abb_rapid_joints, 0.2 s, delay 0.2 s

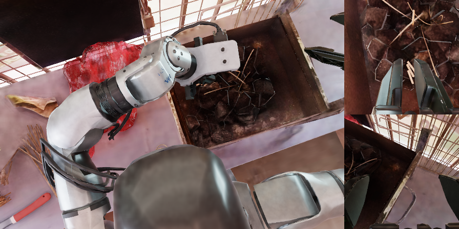R joints 8 -80 -58 5 36 49 81, 244 -338 240, 67 43 -60, 52 -86 -4, 82. L joints -110 20 -62 10 -53 64 -43, 250 -127 174, -5 -58 -82, -98 19 -7, 13. Camera 103 3 691, 17 -5 -98, -30 -96 0
T_ROB_R: MoveAbsJ [8.4,-79.6,-58.0,5.5,36.1,49.3,81.4], vmax, fine, tool0;
T_ROB_R: g_MoveTo 81.8;
T_ROB_L: MoveAbsJ [-109.8,19.8,-61.9,10.0,-53.3,63.9,-43.4], vmax, fine, tool0;
T_ROB_L: g_MoveTo 12.6;

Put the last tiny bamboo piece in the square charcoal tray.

T_ROB_L: MoveAbsJ [-117.7,33.5,-59.5,5.2,-55.6,67.0,-53.9], vmax, fine, tool0;
T_ROB_L: g_MoveTo 24.4;
